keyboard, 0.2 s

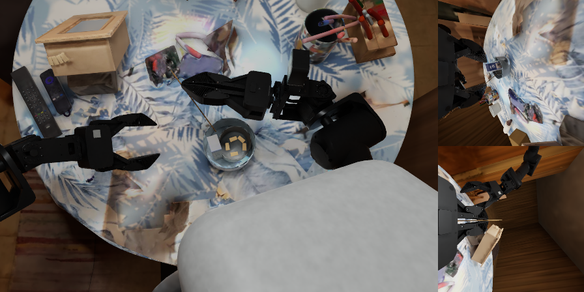R -63 598 251, -99 -1 16, 15 19 97, 1. L -139 683 160, 70 67 25, -8 -28 96, 60. Camera 870, 0 98 21, 100 0 0

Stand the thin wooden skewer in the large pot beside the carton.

R> d3 f29 s2 q1 j1 x1
